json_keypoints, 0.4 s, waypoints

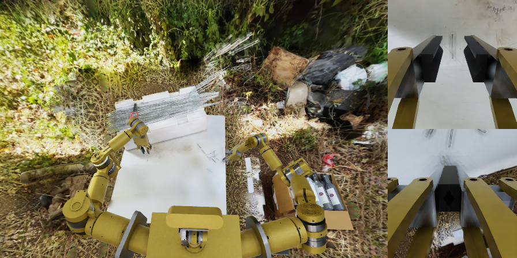R 534 -192 24, 11 32 -94, 95 -33 0, 0. L 558 369 78, 0 0 -100, -1 -100 0, 25. Camera -131 -9 1462, 54 3 -84, 3 -100 -1
{"right": {"points": [520.8, -230.7, 136.5, 524.9, -188.5, 23.8, 543.8, -195.0, 23.8]}, "left": {"points": [557.9, 368.5, 198.3, 557.5, 346.3, 78.2, 558.1, 391.8, 78.4]}}

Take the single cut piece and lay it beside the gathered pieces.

{"right": {"points": [523.7, -223.6, 140.2, 511.5, -187.6, 24.0, 556.1, -199.1, 24.9]}, "left": {"points": [558.0, 368.5, 198.2, 557.5, 345.8, 78.1, 558.2, 392.3, 78.3]}}
